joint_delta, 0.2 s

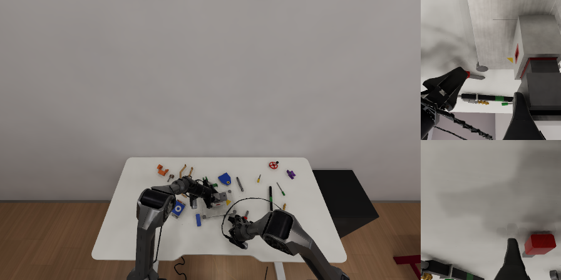R joints 58 134 -60 -70 38 -32, 284 -79 21, 51 -26 -82, 45 89 0, 45. L joints -16 125 -70 -66 38 -62, 377 64 102, 10 -64 -76, 99 16 0, 36. Camera -49 76 1019, 67 2 -75, 1 -100 -2

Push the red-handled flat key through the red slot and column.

R496511497482494517496 L500500500500500500493
